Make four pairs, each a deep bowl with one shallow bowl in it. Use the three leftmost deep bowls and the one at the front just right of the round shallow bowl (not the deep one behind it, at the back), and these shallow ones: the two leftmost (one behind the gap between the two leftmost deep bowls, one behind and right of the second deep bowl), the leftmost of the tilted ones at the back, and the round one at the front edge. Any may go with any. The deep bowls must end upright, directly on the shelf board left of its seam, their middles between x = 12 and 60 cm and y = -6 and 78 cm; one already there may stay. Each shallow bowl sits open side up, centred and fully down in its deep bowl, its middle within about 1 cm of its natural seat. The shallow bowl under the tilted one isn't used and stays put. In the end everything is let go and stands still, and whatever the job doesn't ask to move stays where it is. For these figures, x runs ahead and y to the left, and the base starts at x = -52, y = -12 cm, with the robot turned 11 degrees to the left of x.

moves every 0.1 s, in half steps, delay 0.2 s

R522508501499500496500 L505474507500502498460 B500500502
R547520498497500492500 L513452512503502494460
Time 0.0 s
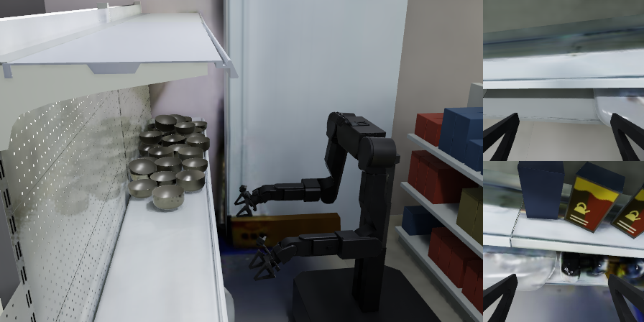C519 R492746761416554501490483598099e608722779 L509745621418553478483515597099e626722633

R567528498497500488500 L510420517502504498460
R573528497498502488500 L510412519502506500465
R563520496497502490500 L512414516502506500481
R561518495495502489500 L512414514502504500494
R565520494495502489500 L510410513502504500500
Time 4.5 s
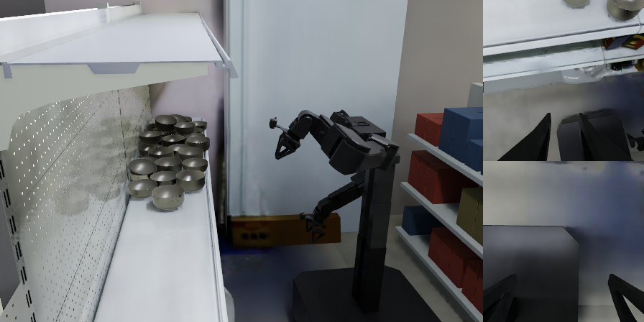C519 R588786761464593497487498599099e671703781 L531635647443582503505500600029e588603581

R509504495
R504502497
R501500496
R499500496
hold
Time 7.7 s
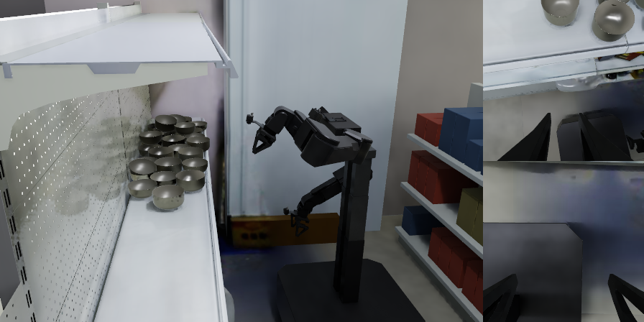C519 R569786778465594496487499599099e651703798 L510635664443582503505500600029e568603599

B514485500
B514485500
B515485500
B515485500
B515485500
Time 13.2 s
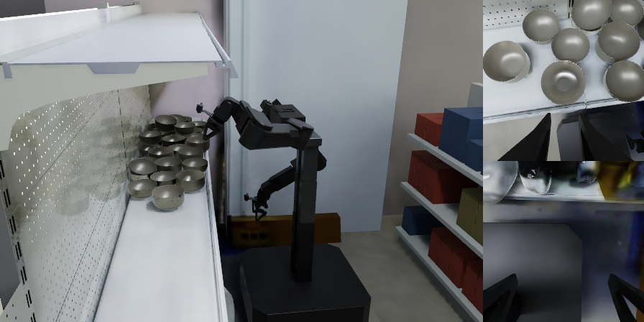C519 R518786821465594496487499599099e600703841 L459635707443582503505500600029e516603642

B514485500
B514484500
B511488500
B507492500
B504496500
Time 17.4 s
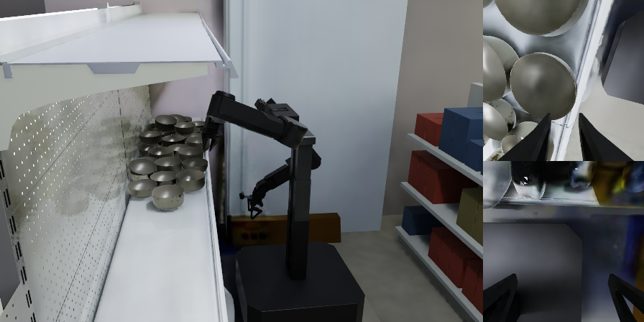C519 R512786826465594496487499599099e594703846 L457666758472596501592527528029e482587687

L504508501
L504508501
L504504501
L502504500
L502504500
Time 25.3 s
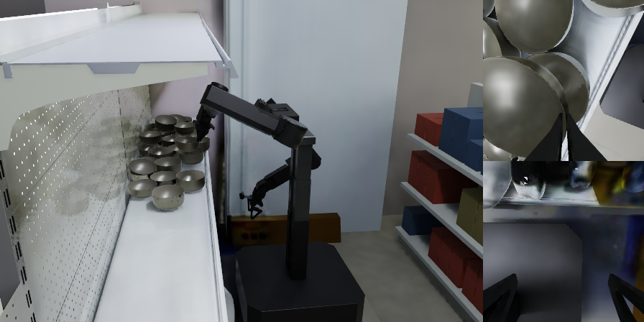C519 R512786826465594496487499599099e594703846 L445667794469595499589529535005e474587726

L516534502498506498496
L516538502499506496496e480538497
L516536502499504496496e478540495
L518536502501504494496
L516524504
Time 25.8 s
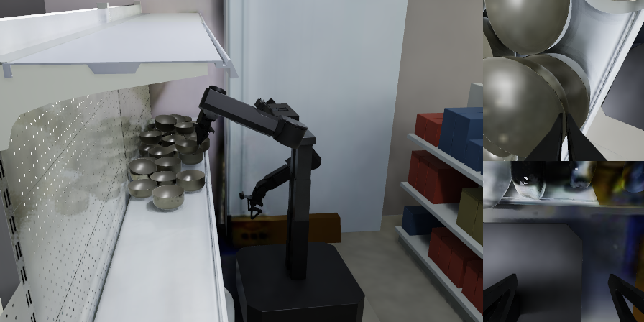C519 R512786826465594496487499599099e594703846 L444672794468595499589530534005e472590726

L514516502
L514516502
L514516502
L514516502
L514516502
L510512499
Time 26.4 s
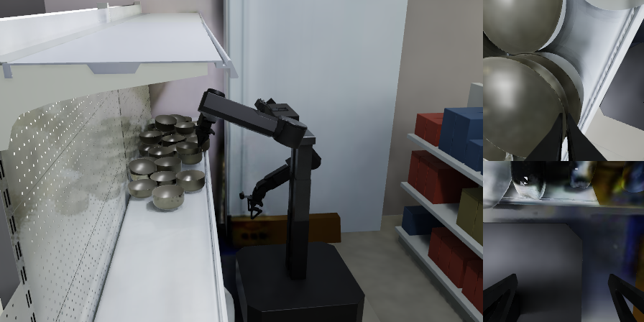C519 R512786826465594496487499599099e594703846 L445674794469595499589529534004e471593726

L504504501
hold
hold
L502502500500500500526
L502502500500500500526
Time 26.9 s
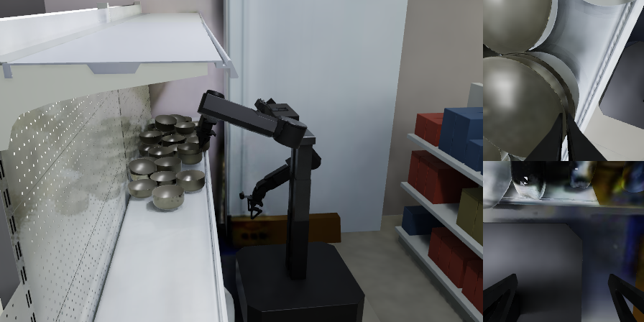C519 R512786826465594496487499599099e594703846 L446675794470595499590528533004e470594726

L502502500500500500521
hold
hold
hold
hold
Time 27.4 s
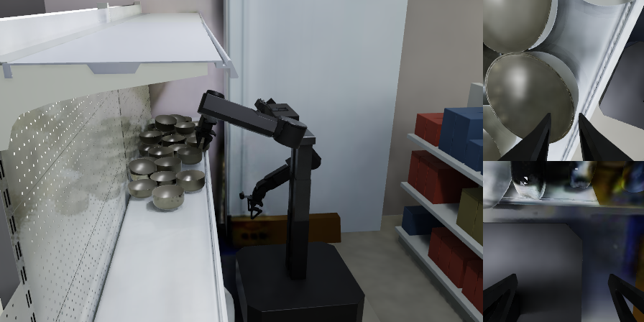C519 R512786826465594496487499599099e594703846 L446675794470595499590529533029e470595725

L500508500503500494500
L502516502507500489500
L500520502512500485500
L496516499512496485500
L492510499512494487500e486536470
L490506501509496491500e487534474
L488508500509496491500
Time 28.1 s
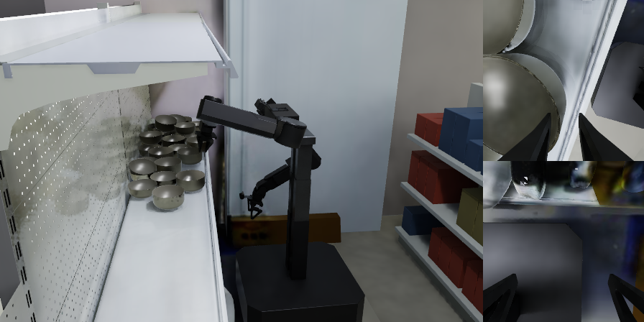C519 R512786826465594496487499599099e594703846 L449680795479598506593518531029e468600722

L488508498509496491500
L490510501509496491500
L490506499505496493500
L490500499502496496500
L490496499
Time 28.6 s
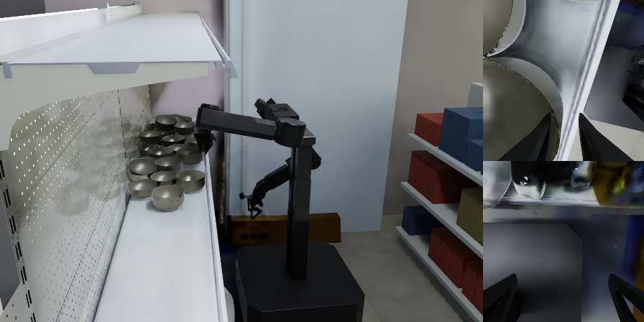C519 R512786826465594496487499599099e594703846 L449683796486598512595510531030e465606718

L490496499
L490496499
L490496499
L492496499
L494498499
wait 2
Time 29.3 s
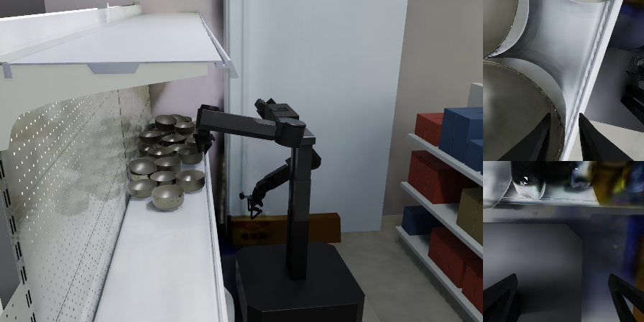C519 R512786826465594496487499599099e594703846 L449683796487598513594508532030e465607717

hold
hold
L498500498500498500470
L494500497500498500470
L496484498500500500484
L498468500500500500491
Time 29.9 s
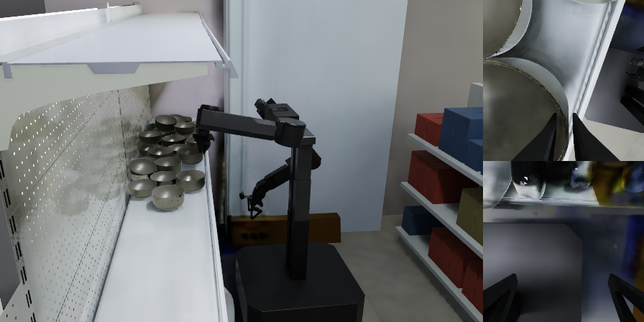C519 R512786826465594496487499599099e594703846 L448683796487598513594508533013e465606717

L496436501500500502491
L492412503501500504491
L484380498503500508491e525438479
L483368492503498510491e531432476
L484398468503496508491
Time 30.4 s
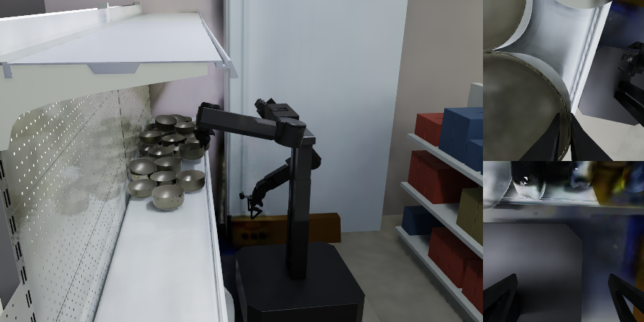C519 R512786826465594496487499599099e594703846 L450674795491599512594504533010e467603715

L485430446501494508491
L492456433499494504491
L499472429500496504491e534462442
L505480432499498506491e535460446
L502486422495498507491
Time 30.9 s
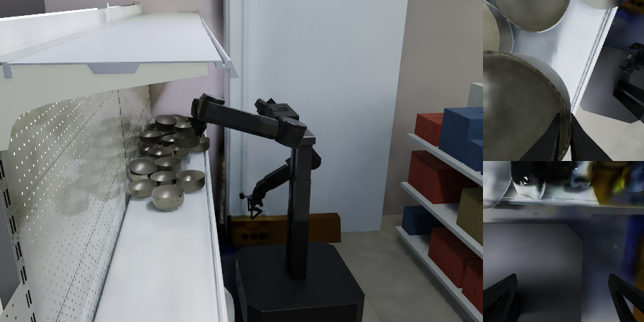C519 R512786826465594496487499599099e594703846 L445658784489598514592504539010e472595703

L502492450495500505491
L504492450496498503491
L503490444495500505491
L500488421497496506492e540476443
L495486445497496508491e535470466
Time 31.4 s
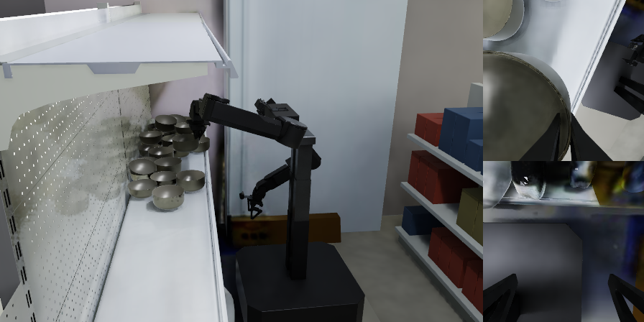C519 R512786826465594496487499599099e594703846 L445657770489598514591504542010e477592692

L500486450495498505492
L507488446498500504492
L502490424498496504492
L499488445497496506492
L498486451497498508491
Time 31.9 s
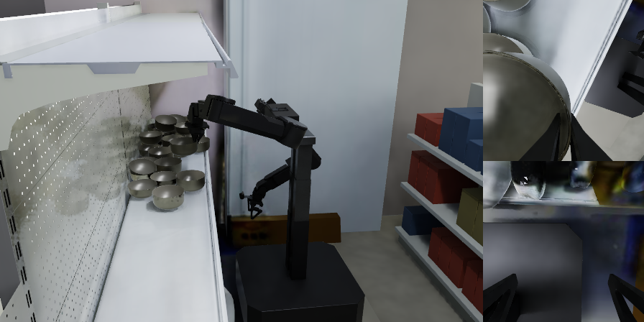C519 R512786826465594496487499599099e594703846 L444657755489598513589504545010e483591681

L503486446495502507491e538480469
L498486423497496506492e548482454
L495486445495494505492
L496488451497496506492
L497486443497498508492
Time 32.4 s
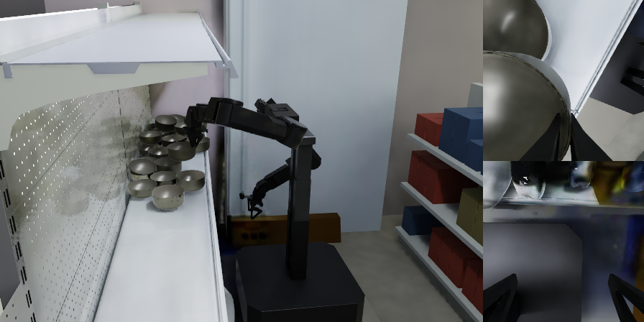C519 R512786826465594496487499599099e594703846 L444658740488599512587504549010e491591670

L494484421497494508492
L495484445497496506492
L494486453497496506492
L495484445495498505492e535486480
L490484420497494506492e546492468
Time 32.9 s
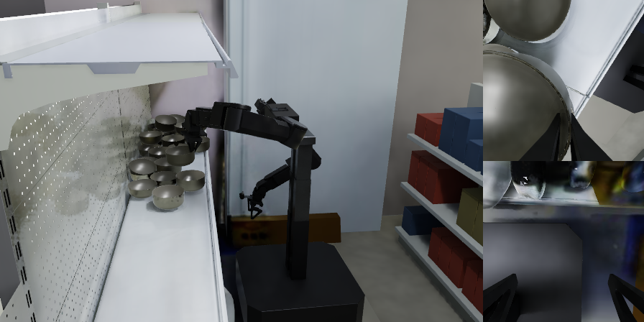C519 R512786826465594496487499599099e594703846 L444658727488599512585504552010e498593661

L485482442497492508492
L485482446497492508492
L490482438495496505492
L486480420497492508492
L483480439497490508492
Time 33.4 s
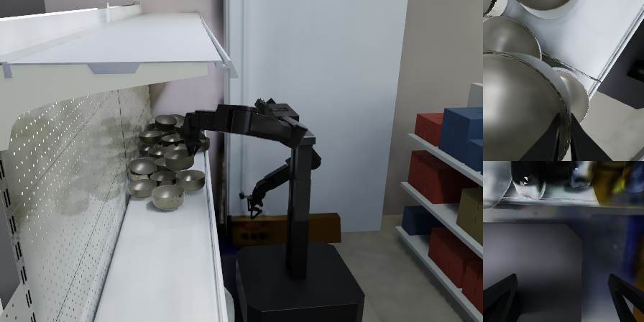C519 R512786826465594496487499599099e594703846 L444658714488599511585504553010e505594656

L487480444497492506492
L487480440497496506492
L484480419497490508492
L485482440497490508492
L489482444497492506492
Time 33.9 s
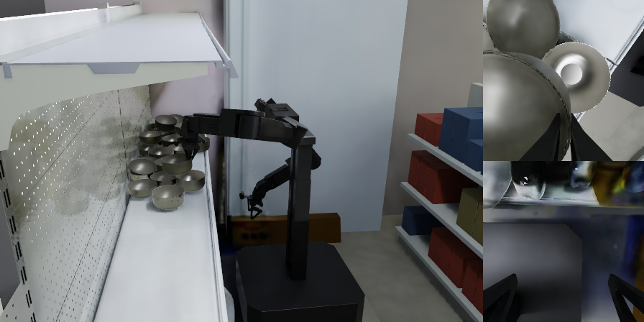C519 R512786826465594496487499599099e594703846 L443658700488599511582504557010e511597650

L490480436495496505492
L484480417497492506492
L485480440497490506492
L487484442497490506492
L490484436495496505492
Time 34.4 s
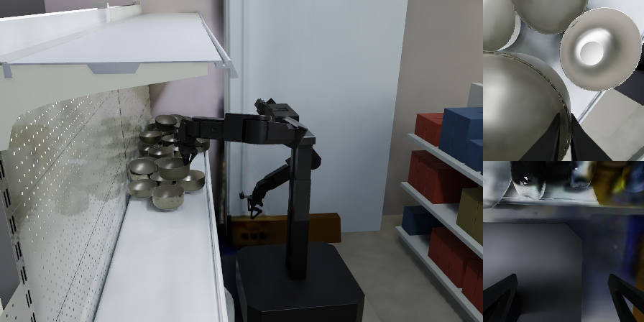C519 R512786826465594496487499599099e594703846 L442658685487599510579504561010e516599646

L488484418495490505492
L490486438497490506492
L491488442498492504492
L492488434496496503492
L489490416498490504492
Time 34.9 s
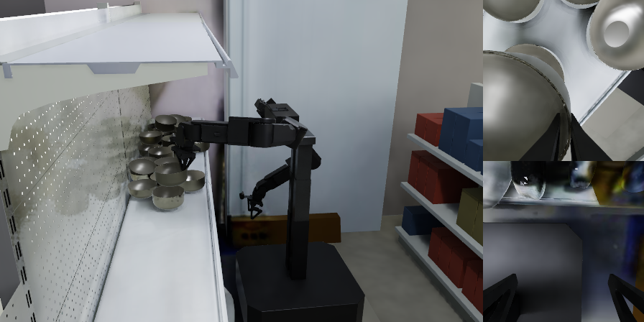C519 R512786826465594496487499599099e594703846 L441657671486599509577505564010e520601643

L492494438498490502492
L491494440498490502492
L494496437498494500492
L492496424496490499492
L491494444498492502492
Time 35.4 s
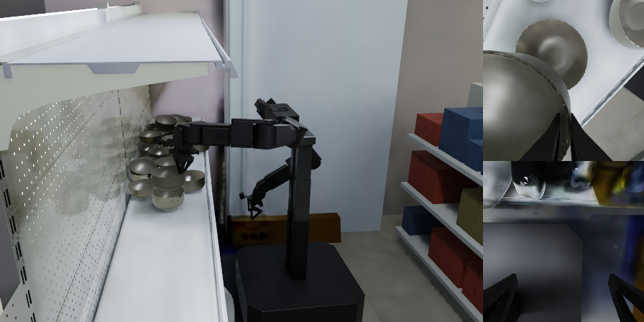C519 R512786826465594496487499599099e594703846 L440656657484598508574507566010e522602642

L491494457498494502492
L493494461
L493494461
L494494469498494502492
L493492477
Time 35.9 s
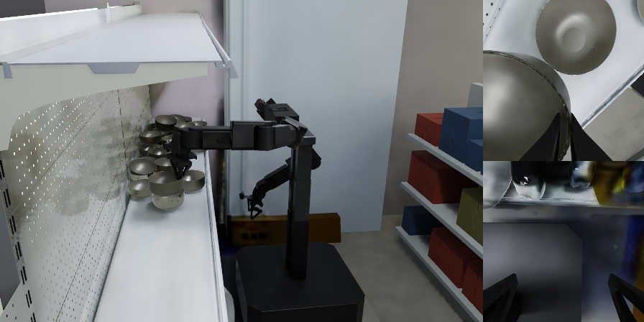C519 R512786826465594496487499599099e594703846 L439656644484598507572507570010e521603642

L494492483
L492494485
L491494489
L489492489
L491490491498498500492
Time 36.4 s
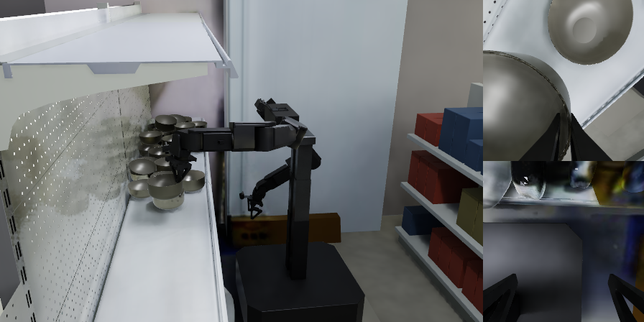C519 R512786826465594496487499599099e594703846 L439657638484598506570507571010e520604642

L490490497
L492492503
L491492505
L493494505
L493494505
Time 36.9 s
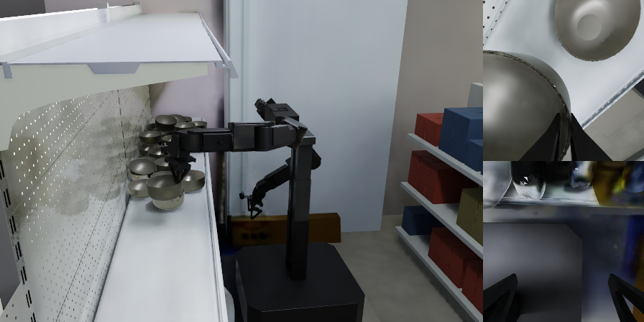C519 R512786826465594496487499599099e594703846 L439656636484598506569507572010e519604643

L495494505
L496496503
hold
hold
hold
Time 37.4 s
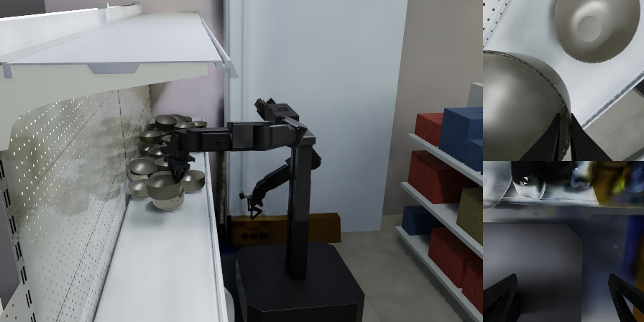C519 R512786826465594496487499599099e594703846 L438656637484599506569507572010e518604643

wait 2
L503528494502502502492
L507558491501502504492
L511562489
L515564494
L505558505
L505554511504504502492
L507536507e509528489
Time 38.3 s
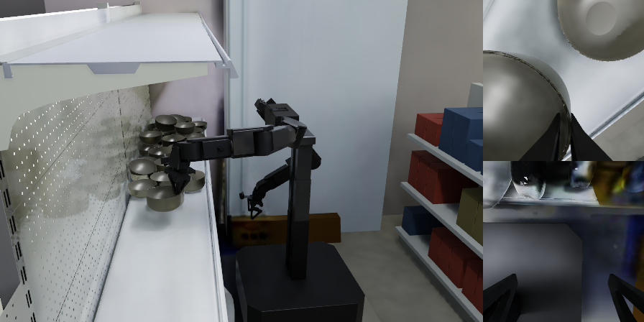C519 R512786826465594496487499599099e594703846 L438668634482598505568509572010e518608642

L510528503e509526489
L503524504
L505526507
L505524507
L505518505
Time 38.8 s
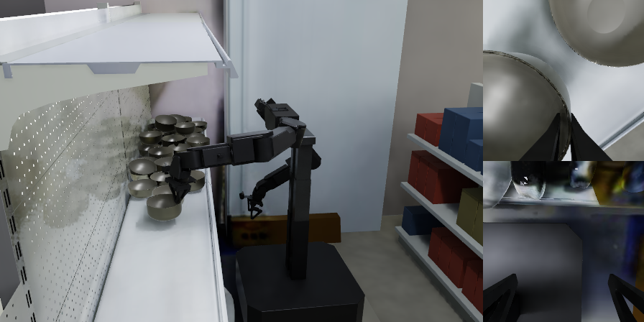C519 R512786826465594496487499599099e594703846 L438676635481598506569509572010e518613640

L503516504
L503516504
L505516505
L505514505
L505508505
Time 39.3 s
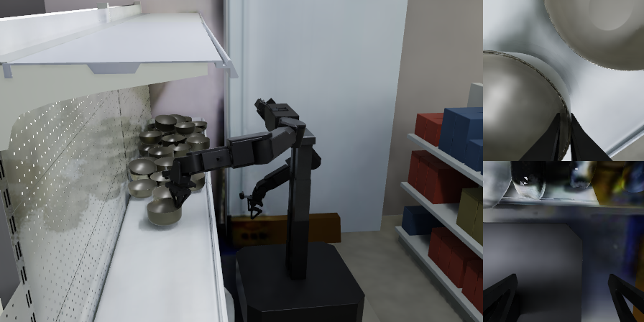C519 R512786826465594496487499599099e594703846 L438681635481598506569508572010e518615640

L504502502
L504500502
L504500502
L504500502
L504500502
L504500502
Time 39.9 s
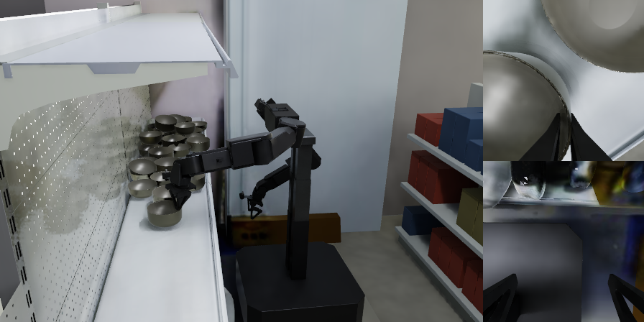C519 R512786826465594496487499599099e594703846 L438682635481598506569508572010e517615640

hold
hold
hold
hold
hold
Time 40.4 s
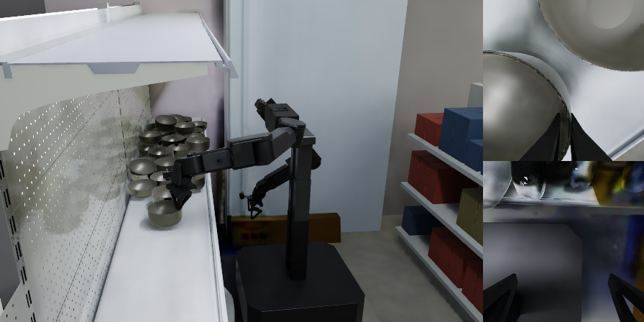C519 R512786826465594496487499599099e594703846 L438682635481598507570508571010e518615640

L500500500500500500522
L500500500500500500522
L500500500500500500518
hold
hold
L502504498
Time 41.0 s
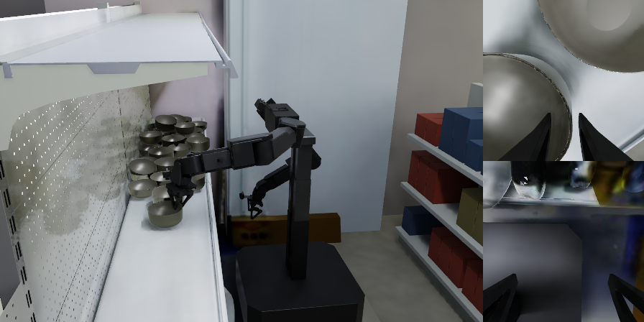C519 R512786826465594496487499599099e594703846 L438682635480598507569509571029e518615640

hold
L502474500
L502444500
L495406511
L488380517
L482418544498500504500
L481462568496498503500
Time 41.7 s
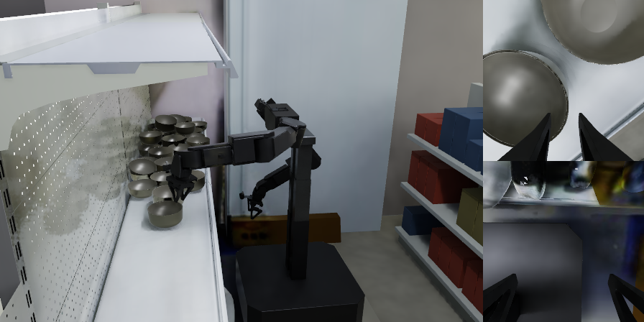C519 R512786826465594496487499599099e594703846 L439672636483598507569507572029e519612640

L484488591496504499500
L490488565498508498500
L486484563498506500500
L483490568496500501500
L485492589496504501500
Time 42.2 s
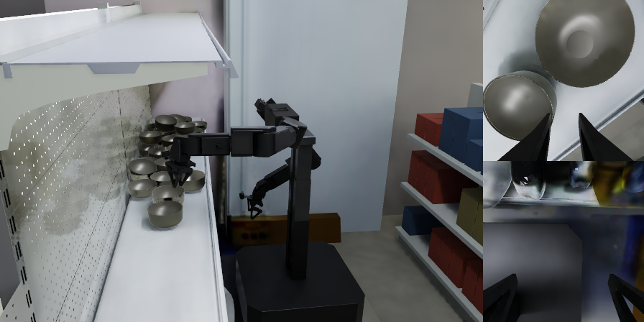C519 R512786826465594496487499599099e594703846 L437664647481598504566509574029e520608641

L489490567496506499500
L490490563496506499500
L485490567496500501500
L483490587496502501500
L489490567498506500500
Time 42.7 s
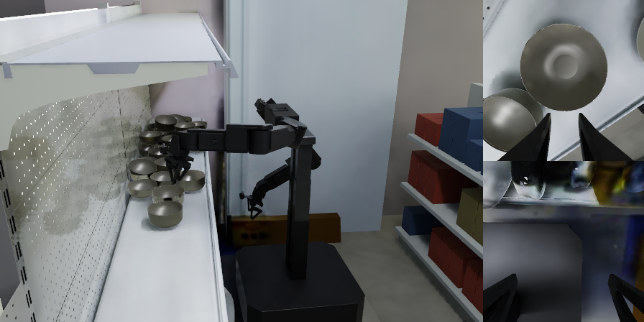C519 R512786826465594496487499599099e594703846 L434664661481598501564511576029e517606643

L490490563496506499500
L487490567498498502500
L485488589496502501500
L491488567498506500500e470472528
L492490565e470472530
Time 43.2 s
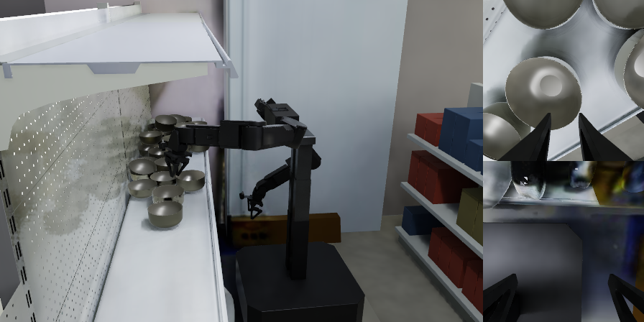C519 R512786826465594496487499599099e594703846 L430665675481598497561514578029e511604647

L488490563496498499500
L488494583496500499500
L491494567496506499500
L494494562498504500500
L490492565498498500500
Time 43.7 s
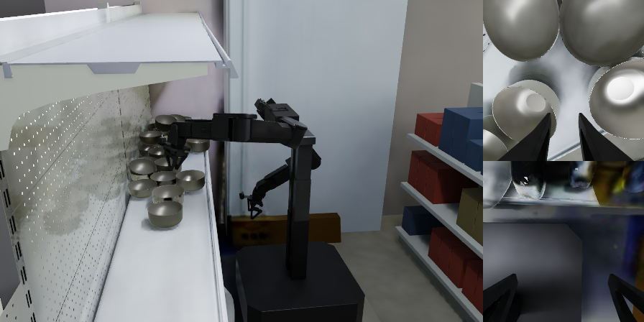C519 R512786826465594496487499599099e594703846 L427664691481598495561516577029e503599654

L487494585496500498500
L493496568
L494498564
L492498565500498500500
L488498581498500500500
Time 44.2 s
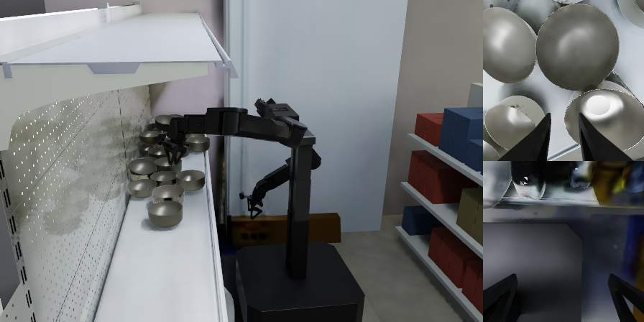C519 R512786826465594496487499599099e594703846 L425663705481598492560518578029e494596663

L493502570
L498514550e473490539
L497520540e477494535
L498520534
L496512534498500498500
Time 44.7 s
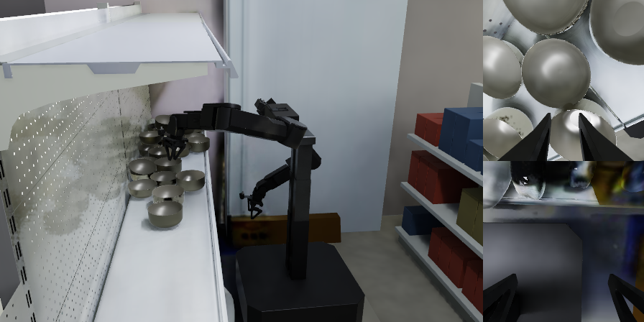C519 R512786826465594496488499599099e594703846 L422663718480598491559519579029e488594671

L497514524
L497516522
L500516520
L500514520
L500512520
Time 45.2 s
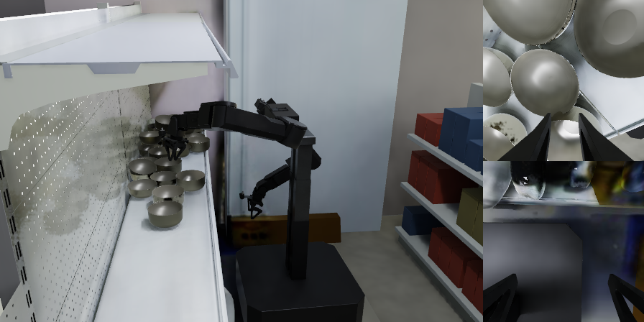C519 R512786826465594496488499599099e594703846 L422666723480597490559520578029e484594676

L497512522
L498510516
L497508510
L498504504
L498504504
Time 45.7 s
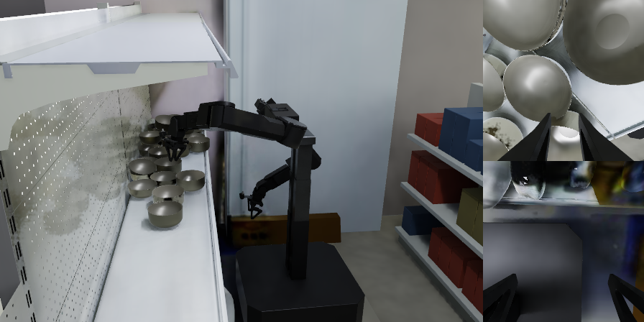C519 R512786826465594496488499599099e594703846 L422667727480598490560520577029e483595678

L498504504
L498504504
L496502501
hold
hold
hold
